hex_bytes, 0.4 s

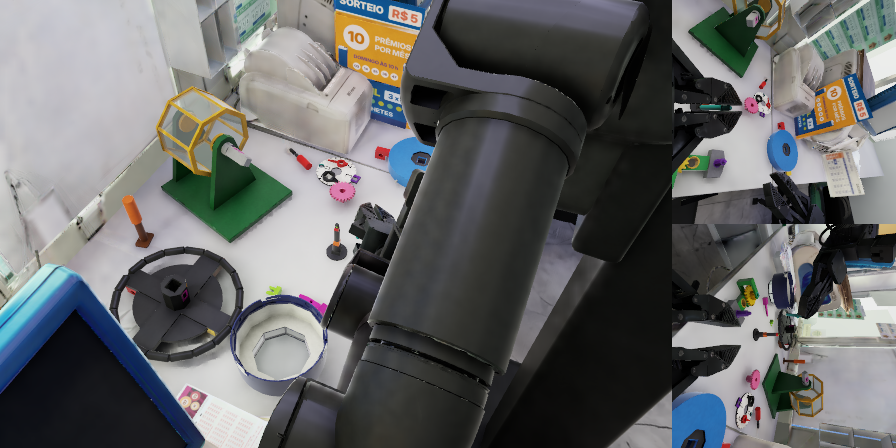R 219 774 713, -94 17 -31, -31 0 95, 25. L 60 689 597, -10 48 87, 93 36 -9, 7. Camera 847, 0 77 64, 100 0 0

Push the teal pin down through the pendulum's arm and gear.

800800800800800800C2077193F71F86DA36537FFF
